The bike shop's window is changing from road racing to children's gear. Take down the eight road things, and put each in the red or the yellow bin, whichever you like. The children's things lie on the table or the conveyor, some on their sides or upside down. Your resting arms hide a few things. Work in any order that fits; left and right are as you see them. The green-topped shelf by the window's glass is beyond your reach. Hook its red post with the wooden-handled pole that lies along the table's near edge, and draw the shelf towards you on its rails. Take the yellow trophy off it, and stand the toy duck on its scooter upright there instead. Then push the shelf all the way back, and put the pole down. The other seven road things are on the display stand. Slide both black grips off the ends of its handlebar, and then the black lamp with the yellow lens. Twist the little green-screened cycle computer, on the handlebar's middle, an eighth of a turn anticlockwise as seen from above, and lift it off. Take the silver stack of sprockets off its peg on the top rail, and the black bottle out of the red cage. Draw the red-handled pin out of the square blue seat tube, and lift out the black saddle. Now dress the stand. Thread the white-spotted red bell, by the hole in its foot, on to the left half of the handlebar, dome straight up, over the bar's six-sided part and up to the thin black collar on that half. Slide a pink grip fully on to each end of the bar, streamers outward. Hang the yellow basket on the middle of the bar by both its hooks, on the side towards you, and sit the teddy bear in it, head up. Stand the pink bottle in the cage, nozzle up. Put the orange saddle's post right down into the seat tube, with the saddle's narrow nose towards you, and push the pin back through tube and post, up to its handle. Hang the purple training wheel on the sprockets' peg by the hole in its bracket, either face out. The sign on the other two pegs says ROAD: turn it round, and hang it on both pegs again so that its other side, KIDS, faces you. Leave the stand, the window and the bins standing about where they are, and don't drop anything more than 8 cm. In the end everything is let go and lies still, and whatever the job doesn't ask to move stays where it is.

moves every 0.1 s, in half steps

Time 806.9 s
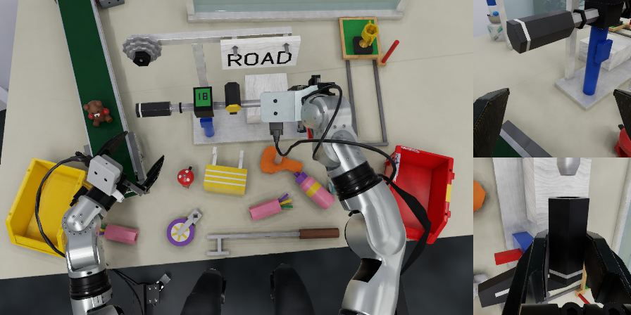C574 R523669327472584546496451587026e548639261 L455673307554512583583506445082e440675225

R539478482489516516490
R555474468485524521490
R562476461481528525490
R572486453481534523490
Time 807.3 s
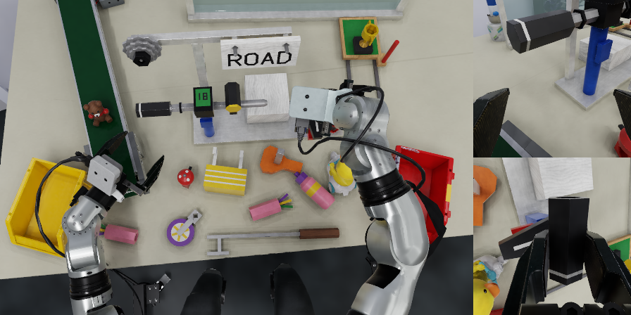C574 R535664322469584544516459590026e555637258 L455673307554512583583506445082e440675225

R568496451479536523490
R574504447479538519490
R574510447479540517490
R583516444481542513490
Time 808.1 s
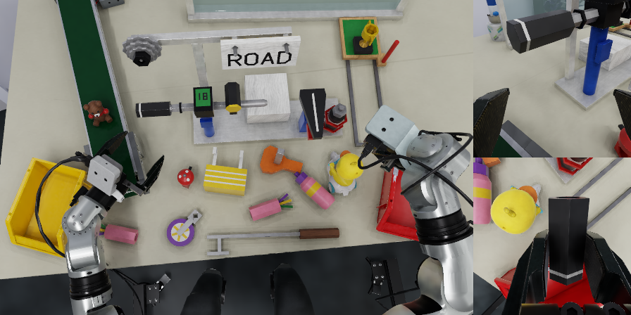C574 R565668302481590539564481574026e571636243 L455673307554512583583506445082e440675225

R590540420477548487490
R592548414475544479490
R590546414475540471490
R570554423475524469490
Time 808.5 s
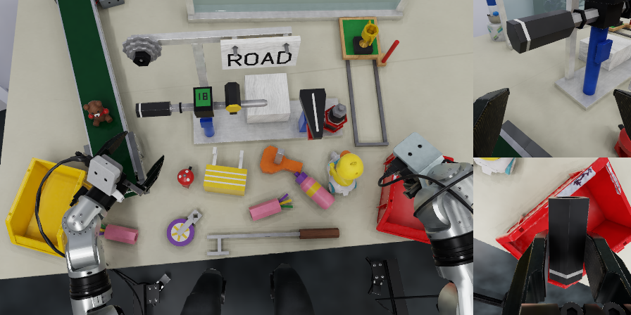C574 R580676287502596528579481559026e575634236 L455673307554512583583506445082e440675225

R553558432475512469490
R530564459483504481490
R515566483492502490490
R506564496
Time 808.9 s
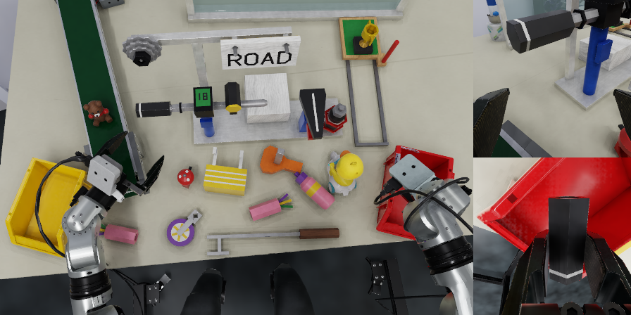C574 R585687280513598518578479559026e576637234 L455673307554512583583506445082e440675225

R502560500
R504546502
R506538502
R506530502
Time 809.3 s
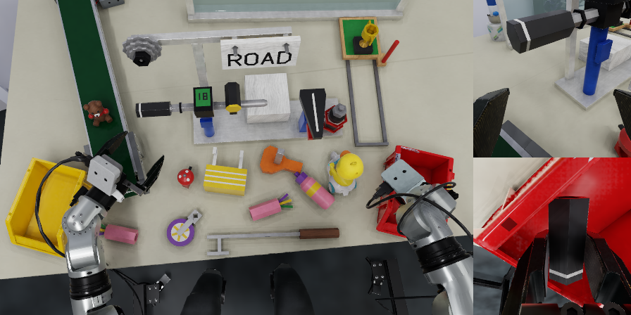C574 R584695281513597519578478559026e576642234 L455673307554512583583506445082e440675225

R504532498
R504522498
R504512498
R506506498
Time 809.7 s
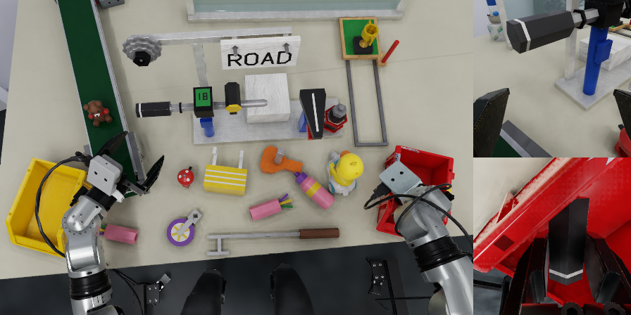C574 R585698281513597519578478559026e576643234 L455673307554512583583506445082e440675225

R504504496
R504506496
R504504498
R504502498
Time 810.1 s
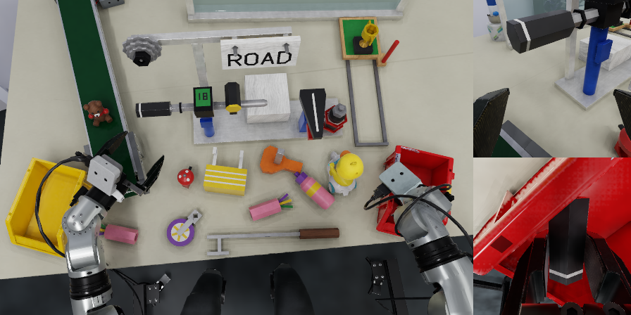C574 R585698280513597519578478558026e576644234 L455673307554512583583506445082e440675225

hold
R502500500500500498514
R502498500500500500514
R502498500500500500510
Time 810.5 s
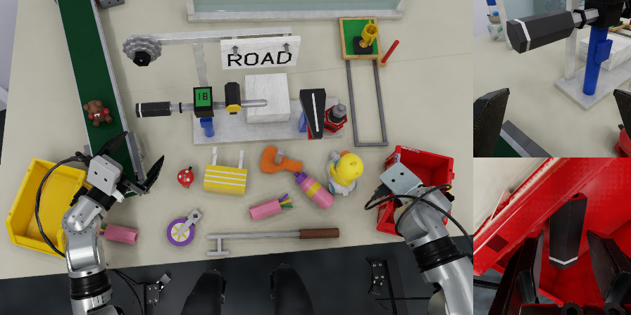C574 R585698280513597519578478558037e576644234 L455673307554512583583506445082e440675225

hold
hold
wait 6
R500480500 L499482512514496503500
R500460500 L497464526526492505500
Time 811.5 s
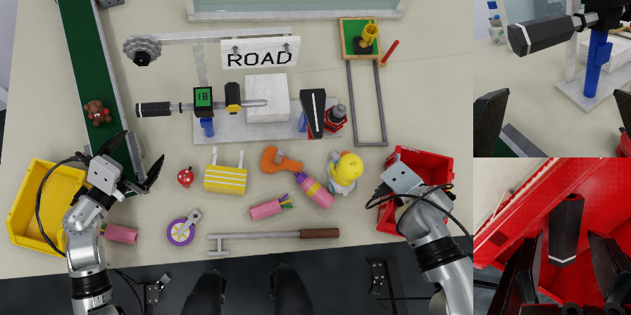C574 R585696281513597519578478558038e576642234 L455671308553509584584509446082e440675226

R502440498 L498450536538488508500
R500434494 L500446538542486510500
R498440494 L504442534543486512500
R500452492 L507440532543486514500
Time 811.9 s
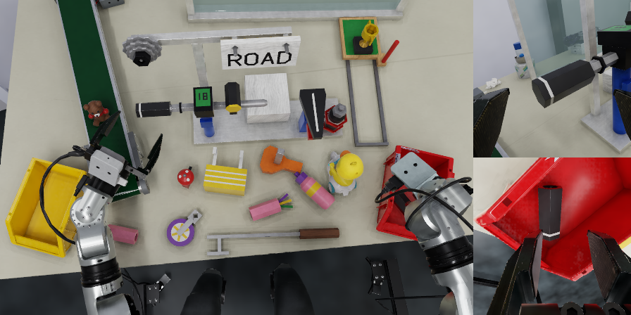C574 R585684281513597520578478558038e576636234 L455661315546490588587525457082e444676231

R500476492 L509438530543486516500
R502494494 L511438529543486518500
R500502496 L513438529541484520500
L515440529539484522500
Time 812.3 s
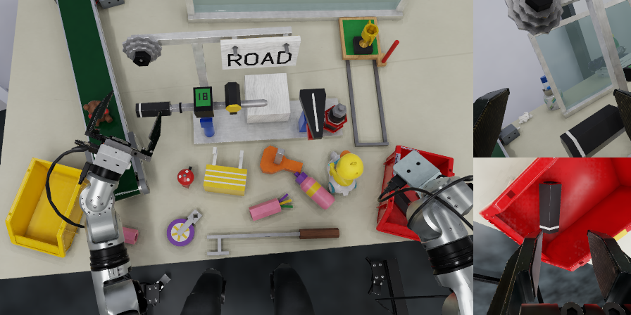C574 R585682281513597519578478559038e576634234 L456650320539471587587542475082e447675237

L519436529541484516500
L519432529542484508500
L519438525536488502500
L519446521530490499500
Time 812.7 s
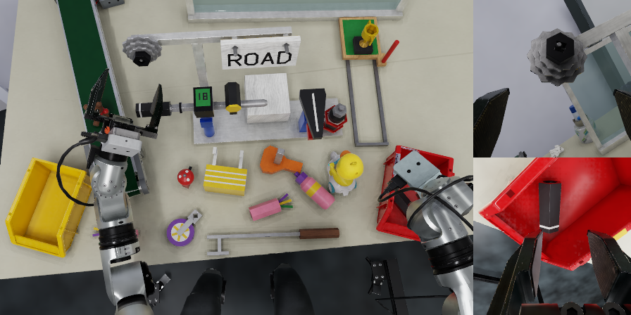C574 R585682281513597519578478559038e576634234 L457638325532453582587549494082e451671244

L515470513516494501500
L514488507508498502500
L512496503
L512496503
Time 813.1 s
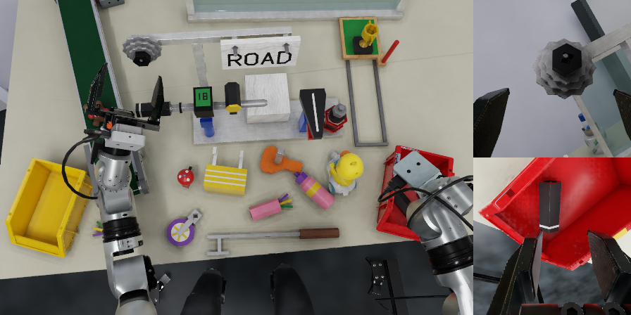C574 R585682281513597519578478559038e576634234 L457636326530449581587549499082e452670247

L512494501
L514494501
L510494500
L506494500
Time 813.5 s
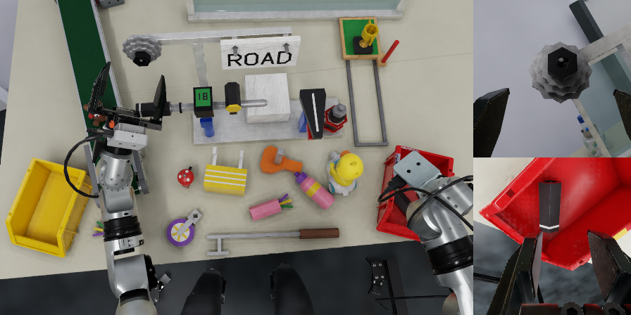C574 R585682281513597519578478559038e576634234 L459636327531448580587550499082e452670247

L504498500
hold
hold
hold
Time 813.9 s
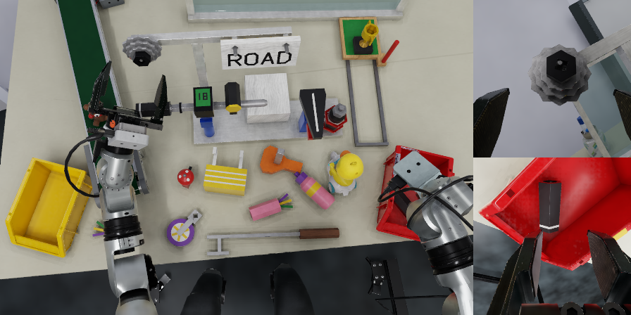C574 R585682281513597519578478559038e576634234 L459635327531448580587550499082e452669248

hold
L503492512
L507486524496500498500
L509484530
L507490532
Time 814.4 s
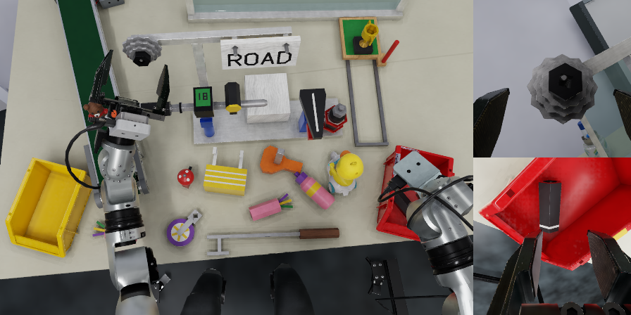C574 R585682281513597519578478559038e576634234 L461632330531448580587549498082e453666251

L507492530
L509492528
L505498518498500502471
L504504508498500502471
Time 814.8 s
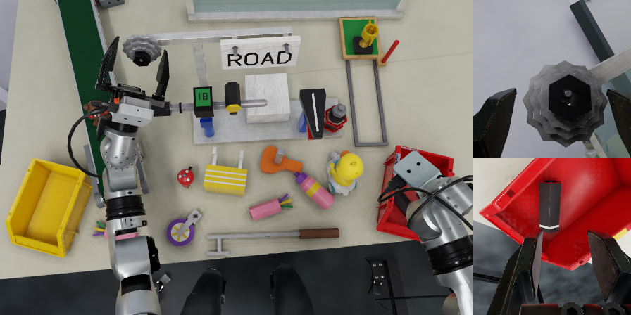C574 R585682281513597519578478559038e576634234 L462630334531449580587549498067e454662254

L500504502500500502482
L498500500500498500491
L498502500500498500491
L498500500500498500491
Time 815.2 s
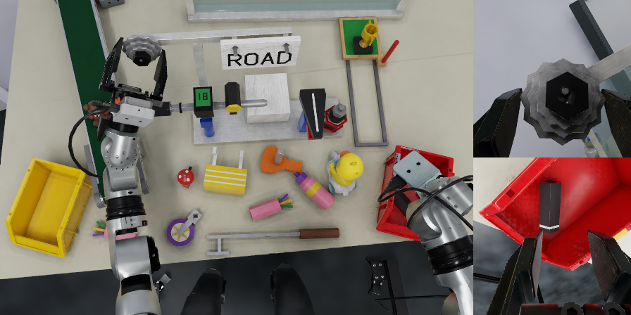C574 R585682281513597519578478559038e576634234 L462630334531449580587550498062e454662254

hold
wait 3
L500500490
L501500480
L501498474
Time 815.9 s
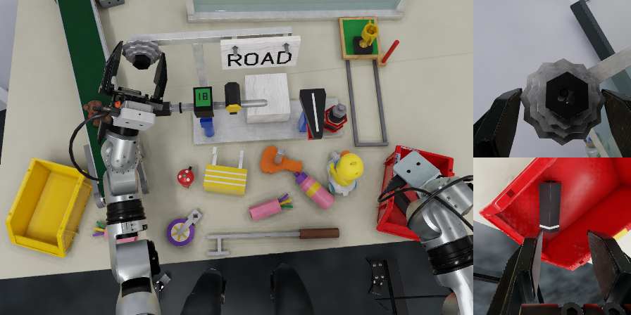C574 R585682281513597519578478559038e576634234 L462630332530449580586550500062e454664252

L501498472
L501498472
L501496472
L501498472
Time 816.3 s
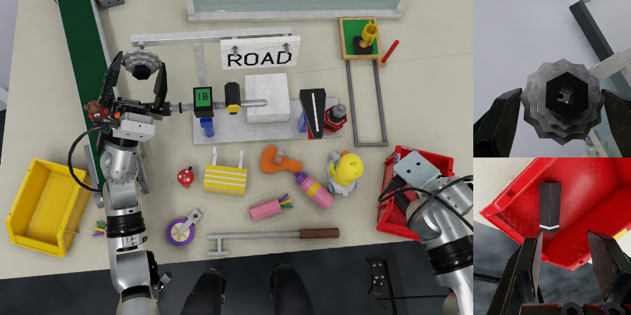C574 R585682281513597519578478559038e576634234 L462630328530450581586551499062e453669249

L501496472
L501492480
L501488488
L498496496
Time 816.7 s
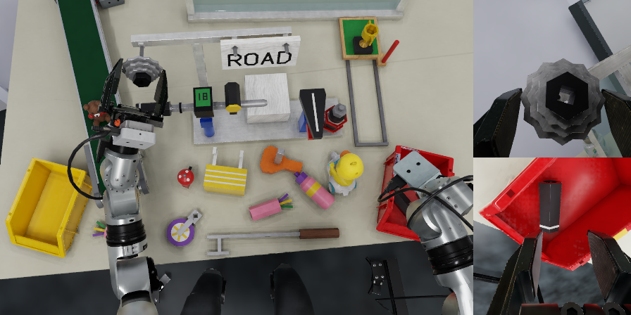C574 R585682281513597519578478559038e576634234 L463629325530450581586551499062e453671246

L496498498
hold
hold
hold
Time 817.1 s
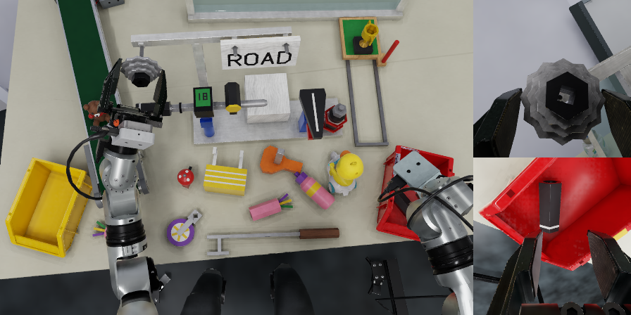C574 R585682281513597519578478559038e576634234 L462629325530449581587550499062e453671246

hold
hold
hold
L490514494497502514490
L481524485495504526490
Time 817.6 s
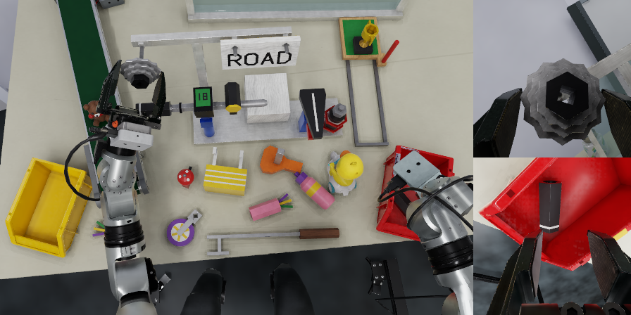C574 R585682281513597519578478559038e576634234 L462631324533452581584554497062e451671245

L467534478490506538490
L463534474488506540490
L453536474486504543490
L451538474484504543490
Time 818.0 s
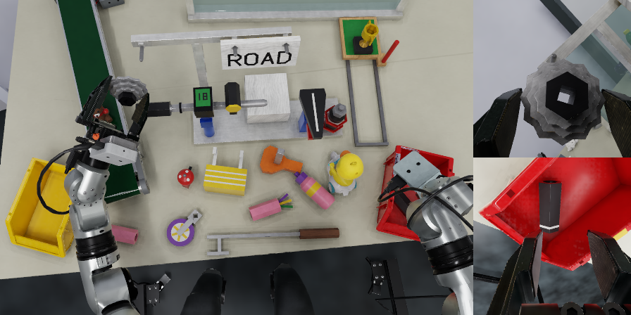C574 R585682281513597519578478559038e576634234 L455638320547469583567573489062e442668240

L439546475474500547490
L433556475466498552490
L421558472459496554490
L419562470456494552490
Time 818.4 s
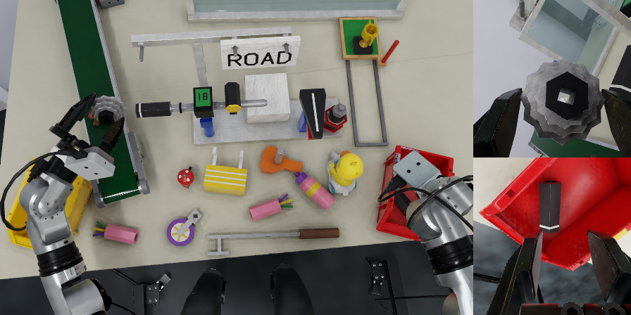C574 R585682281513597519578478559038e576634234 L444648315552504585540587471062e433662235

L414564464450490550490
L414570462446488548490
L408570458442484545490
L402572453440480541490
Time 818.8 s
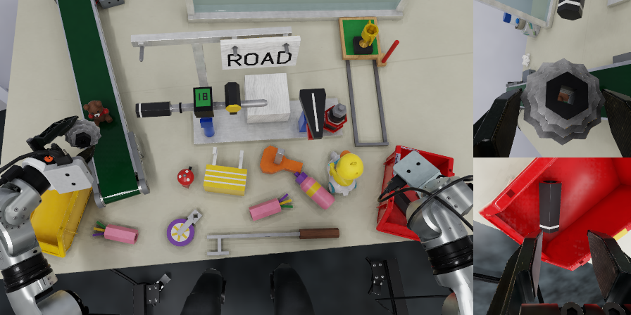C574 R585682281513597519578478559038e576634234 L430660307540546579517581444062e428654232

L400566445442476537490
L401568441442474533490
L405564440445470530490
L407562438447468526490
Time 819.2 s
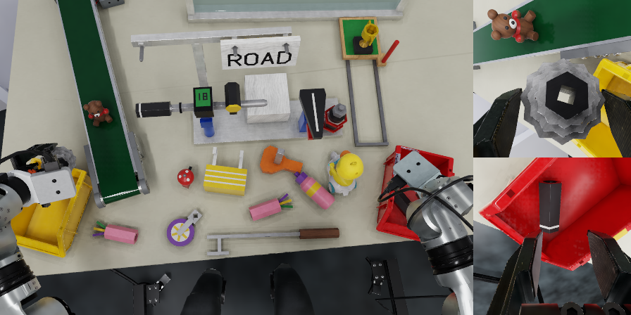C574 R585682281513597519578478559038e576634234 L415672298519576561511561421062e426649230

L415552440455470522490
L421550442459470520490
L446554463475478513490
L467558480490486508490
